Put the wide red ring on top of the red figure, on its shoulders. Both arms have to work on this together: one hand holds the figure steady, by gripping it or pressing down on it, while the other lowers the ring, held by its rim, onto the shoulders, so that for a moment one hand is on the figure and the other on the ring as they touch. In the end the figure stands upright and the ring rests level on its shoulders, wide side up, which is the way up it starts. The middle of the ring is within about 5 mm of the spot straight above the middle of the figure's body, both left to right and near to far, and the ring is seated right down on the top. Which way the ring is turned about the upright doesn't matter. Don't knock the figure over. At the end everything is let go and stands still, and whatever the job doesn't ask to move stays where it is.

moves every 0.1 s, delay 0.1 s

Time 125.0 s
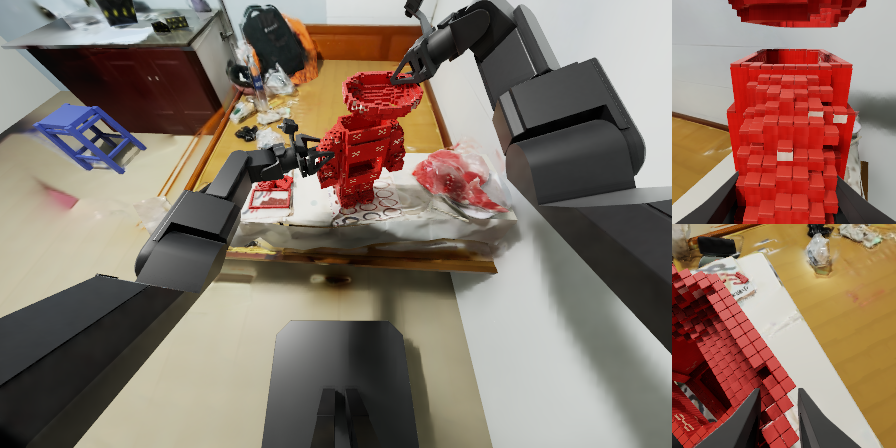C559 R537564392438570536548496588023e591549306 L499596368593499537537500407050e427586282

R492508500
R492509500499499498490
R493509500e498497502
R495508500
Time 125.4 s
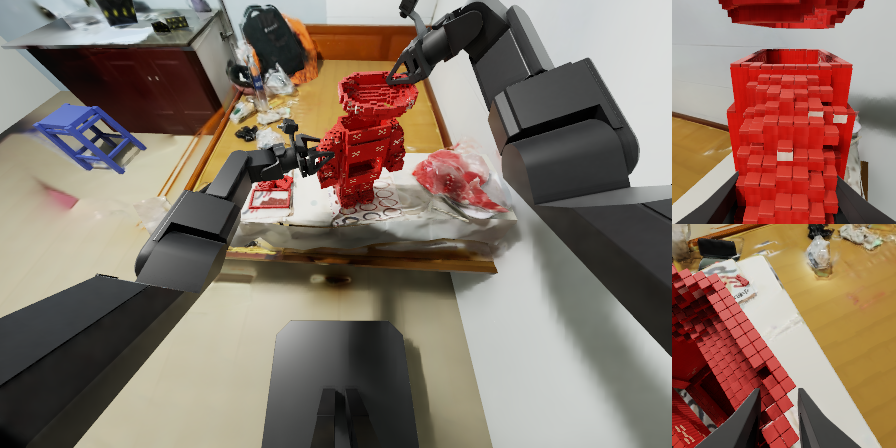C559 R533565393438569536547496588023e590549307 L499596368593499537537500407050e427586282

R499507500
R501503501
R501503501
R500502500
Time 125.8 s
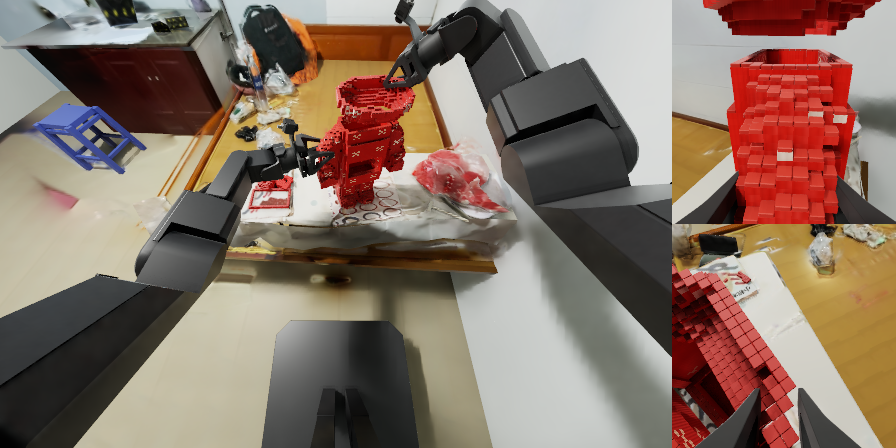C559 R533567392439571535547496588023e590549307 L499596368593499537537500407050e427586282

hold
R499498501
R499498501
hold
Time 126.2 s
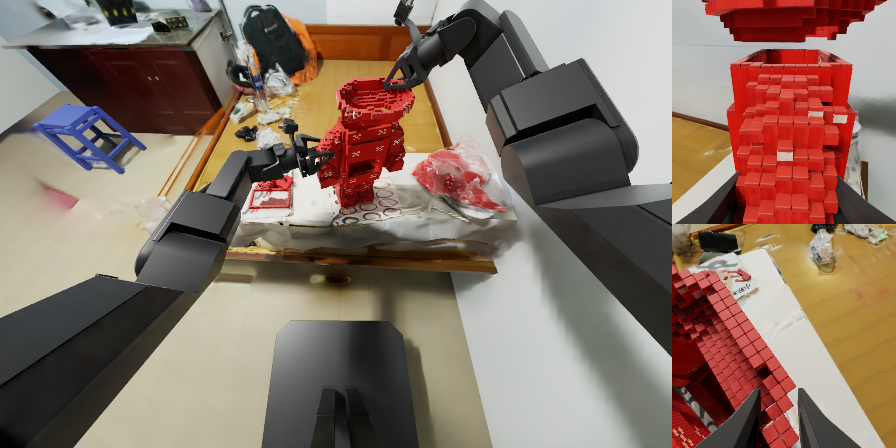C559 R534567393439571535547496588023e590549307 L499596368593499537537500407050e427586282

hold
hold
hold
R496503499
R493505499
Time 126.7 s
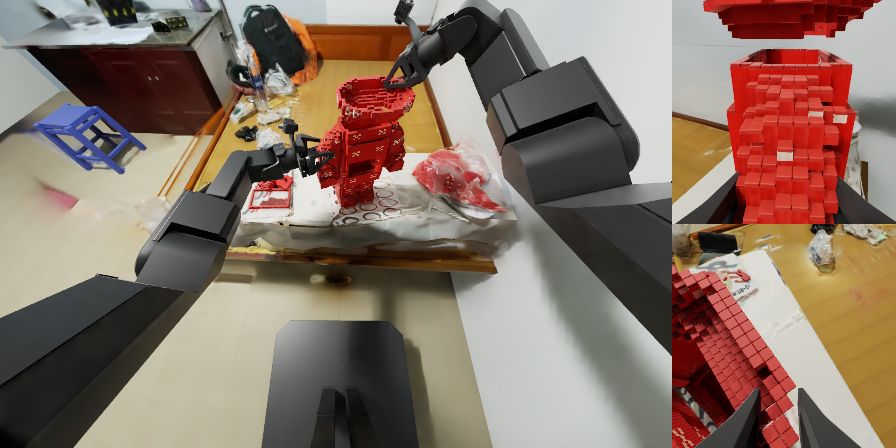C559 R533567393439571535547496588023e590549307 L499596368593499537537500407050e427586282

R492508498
R493511497
R496510497
R497511497
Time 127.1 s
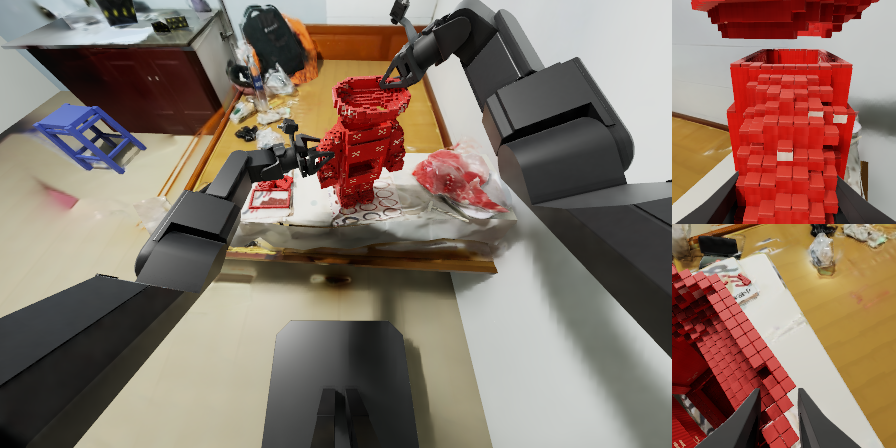C559 R531568393438570536547497588023e588549308 L499596368593499537537500407050e427586282

R497511497
R497512497
R497514497
R498511497
